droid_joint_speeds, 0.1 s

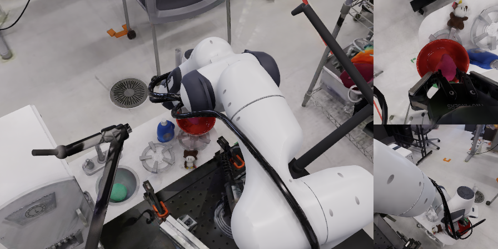R joints -12 82 -5 -71 11 156 -3, 636 -190 99, 3 -1 -100, 33 94 0, 40. Camera -93 290 1304, 48 -30 -82, -52 -85 0

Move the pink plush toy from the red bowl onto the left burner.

[0.21, -0.46, -0.01, -0.62, 0.06, 0.15, 0.29, 1.00]
